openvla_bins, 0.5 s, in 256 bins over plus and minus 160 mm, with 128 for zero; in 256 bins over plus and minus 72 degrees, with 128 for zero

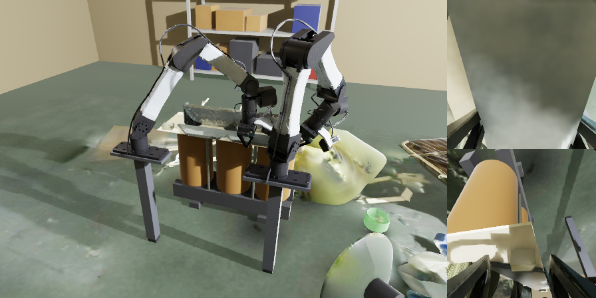R 284 -24 1143, -41 65 64, -53 40 -75, 58. L 103 -42 1227, 5 77 63, -30 61 -73, 75. Camera 986, 0 -87 -49

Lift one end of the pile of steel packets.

128 128 128 128 128 128 154 131 114 120 126 128 128 93
